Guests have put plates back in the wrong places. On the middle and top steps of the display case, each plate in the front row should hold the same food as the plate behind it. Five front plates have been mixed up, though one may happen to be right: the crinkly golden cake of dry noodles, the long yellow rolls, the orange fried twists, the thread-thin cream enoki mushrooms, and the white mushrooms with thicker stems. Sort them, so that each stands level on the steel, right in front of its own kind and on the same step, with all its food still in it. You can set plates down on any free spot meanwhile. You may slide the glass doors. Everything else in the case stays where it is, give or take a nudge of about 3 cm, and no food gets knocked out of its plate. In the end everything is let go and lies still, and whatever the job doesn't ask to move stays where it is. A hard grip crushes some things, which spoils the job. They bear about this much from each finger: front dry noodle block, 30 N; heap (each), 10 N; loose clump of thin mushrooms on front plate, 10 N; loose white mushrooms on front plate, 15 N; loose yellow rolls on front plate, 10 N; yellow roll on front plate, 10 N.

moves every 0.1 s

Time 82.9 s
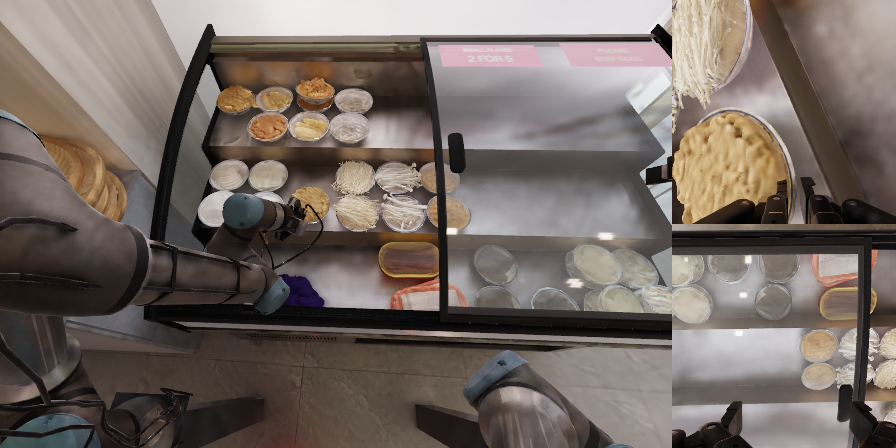C560 R613577310500589546400498504088 L465690361523587543459549423014

L502506504500500500486
L501503503500500500486
L501501502
L501500501500500500493
L500500501500500500494
L500498500500500500494
L500496499500500500494
L500487497
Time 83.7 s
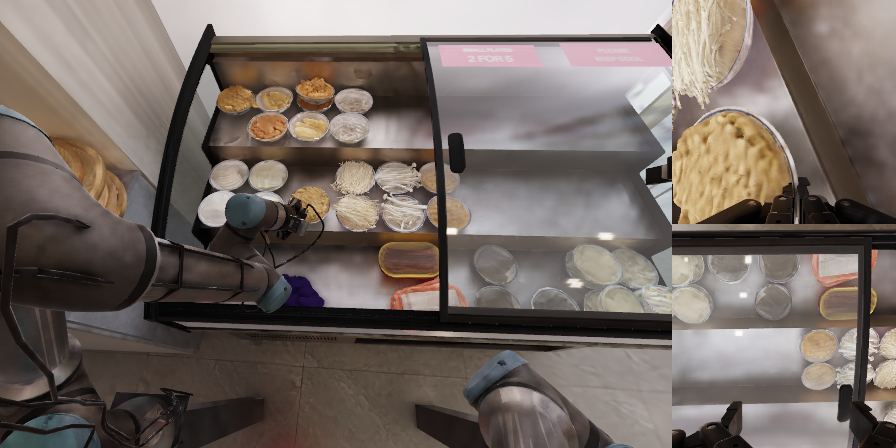C560 R613577310500589546400498504088 L465691362523587543459548423006

L500479495
L498467496
L496458498
L484452511500497500494
L473449523500493500494
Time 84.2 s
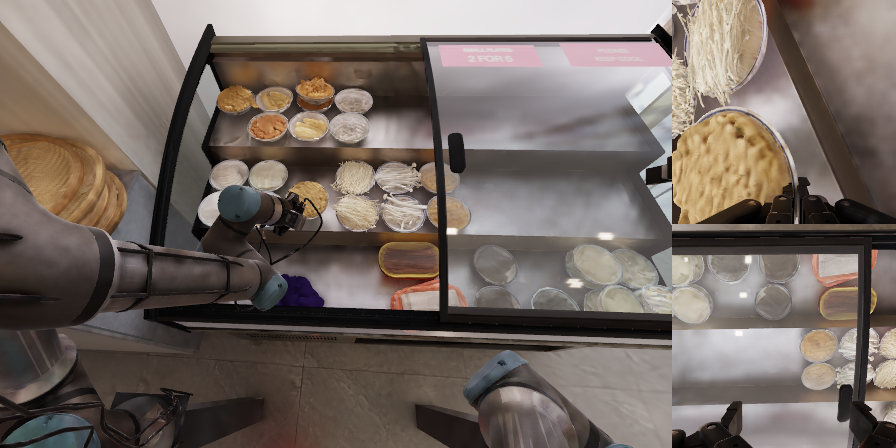C560 R613577310500589546400498504088 L465683361522588543459548423006

L462447536500490500494
L455446545500487500494
L449445550501485500494
L459458539501488500494
L458457541501488500494
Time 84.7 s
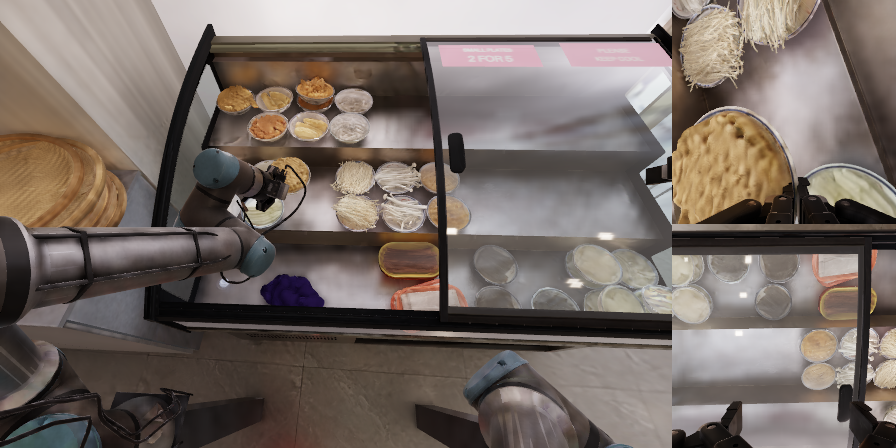C560 R613577310500589546400498504088 L452669373517588545468548418006

L456457543501487500494
L451453548500486499494
L447449552500485499494
L458459541500488499494
L457458542501488500494
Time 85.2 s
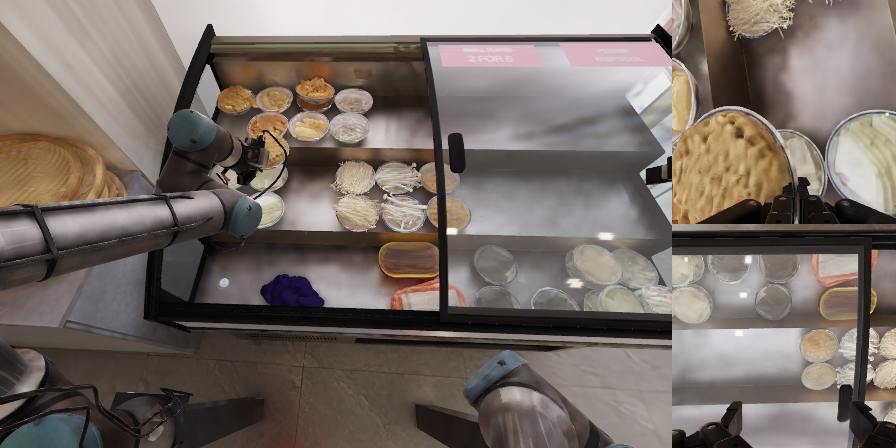C560 R613577310500589546400498504088 L439656386511588547480548415006

L455456543501487500494
L451452548501486500494
L460461539501488500494
L472472527500492500494
L483483516500495500494
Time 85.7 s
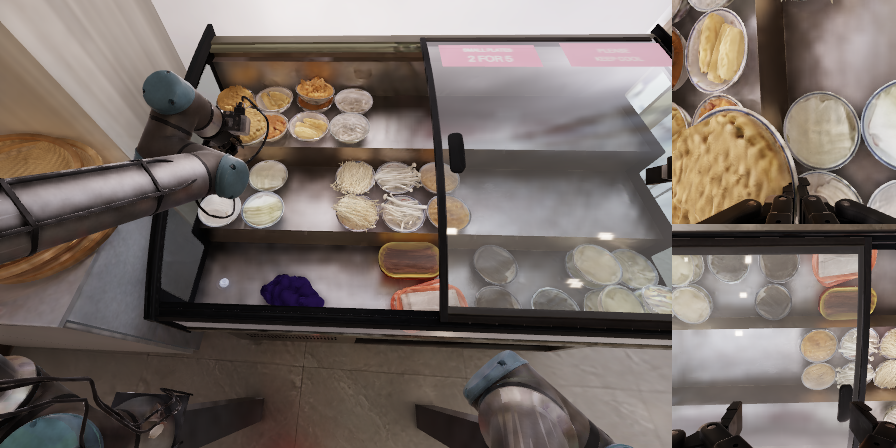C560 R613577310500589546400498504088 L426644398505588548491548413006

L491491508
L496495504
L498497502
hold
hold
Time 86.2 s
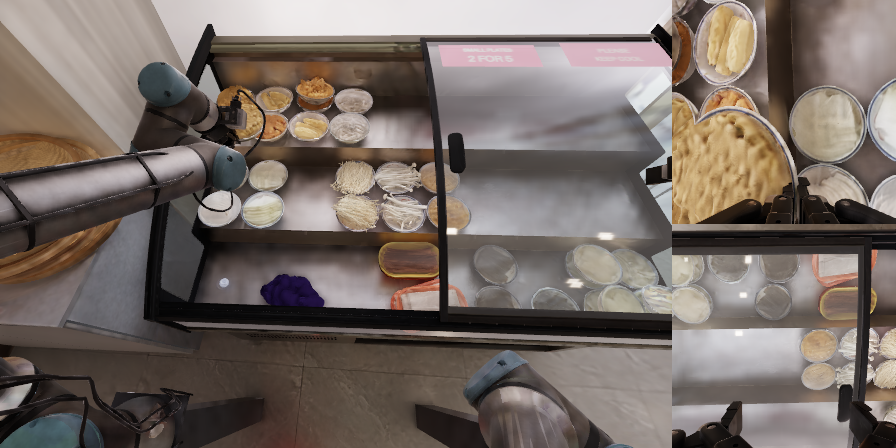C560 R613577310500589546400498504088 L424642400504588548493548413006

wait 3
L497503503501499500494
L493505507501498500494
L489507511501496500494
L486510514500495500494
L485509516500495500494
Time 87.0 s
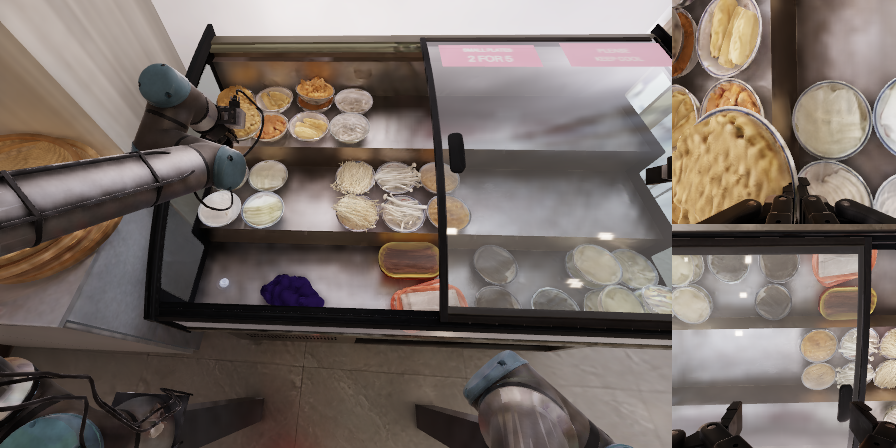C560 R613577310500589546400498504088 L422643403502587549495549413006

L484509517500495500494
L485508516500495500494
L485509516500495500494
L485509516500495499494
L485509516500495499494
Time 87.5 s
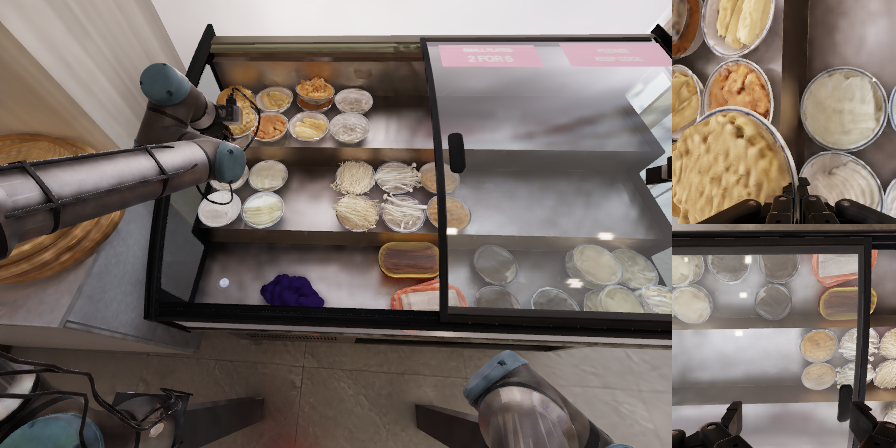C560 R613577310500589546400498504088 L417646407500587549500549413006

L484510516500495499494
L484510517500495500494
L484510517500495500494
L486509515500495500494
L486509515500495500494
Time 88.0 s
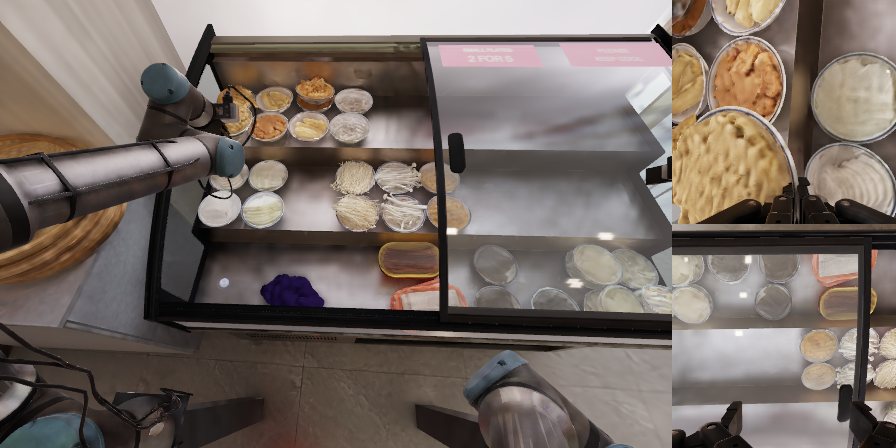C560 R613577310500589546400498504088 L413648412498587549504549413006

L486509515500495500494
L485509516500495500494
L484510516500495500494
L484510517500495500494
L483510517500495500494
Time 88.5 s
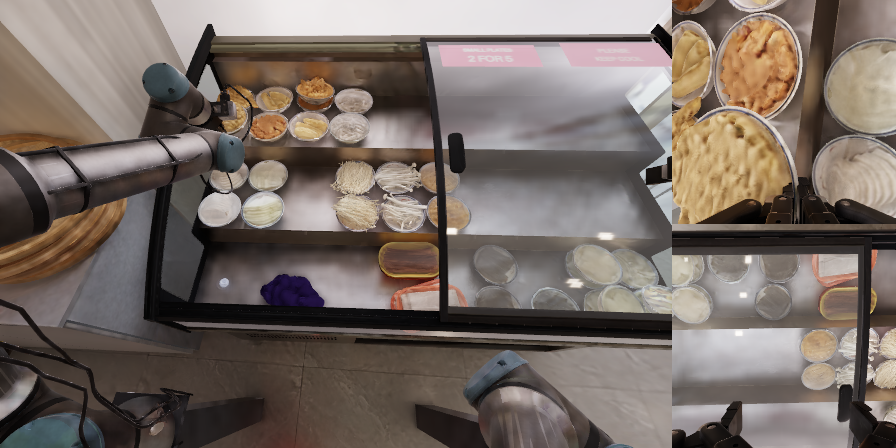C560 R613577310500589546400498504088 L409651416496587549508549413006

L485509515500495500494
L487513512500496500494
L490516510
L491520508
L492522507
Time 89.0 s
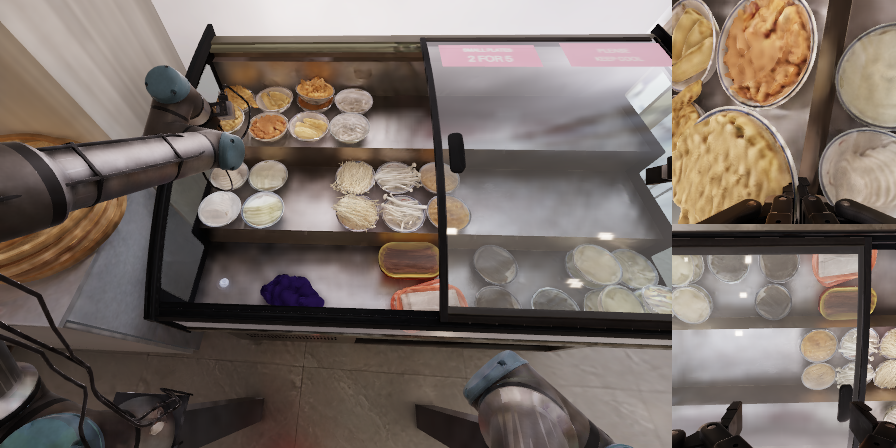C560 R613577310500589546400498504088 L404655420493587549512549414006

L492523507
L494518505
L497518505
L498518505
L499519505
